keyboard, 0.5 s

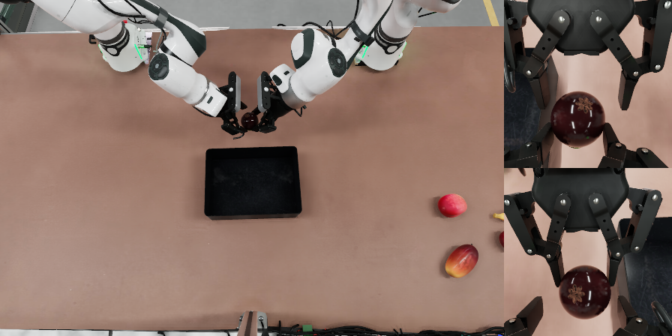R -41 899 485, 58 82 1, 2 0 -100, 85. L -6 901 480, -57 82 -1, -2 0 100, 58. Camera 1064, -2 94 33, 100 2 0

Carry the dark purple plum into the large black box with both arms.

R> s1 L> x40
